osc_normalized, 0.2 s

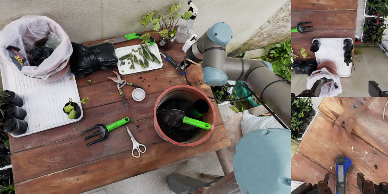R 595 -327 48, 11 8 -99, -56 83 0, 53. L 373 359 433, 49 -2 -87, 1 100 -2, 88. Camera 282 46 885, 23 -19 -95, -26 -96 13

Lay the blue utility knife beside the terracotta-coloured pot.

[0.015, 0.002, -0.064, 0.000, 0.000, 0.000, -0.20, 0.000, 0.000, 0.000, 0.000, 0.000, 0.000, -1.00]
